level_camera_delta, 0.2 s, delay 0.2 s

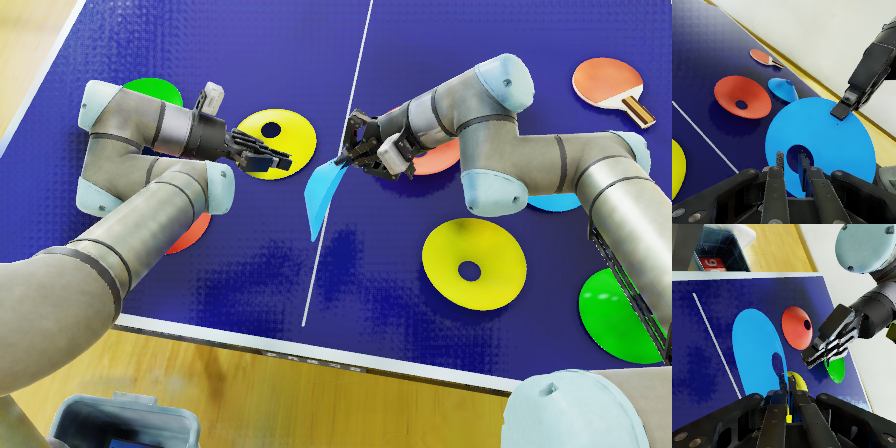R -7 772 527, -69 71 13, -58 -65 49, 3. L -114 813 554, 85 53 3, 33 -49 -81, 18. Camera 1023, -2 88 47, 100 3 0

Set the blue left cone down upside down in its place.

R501492500512495499497 L500500500500500500501
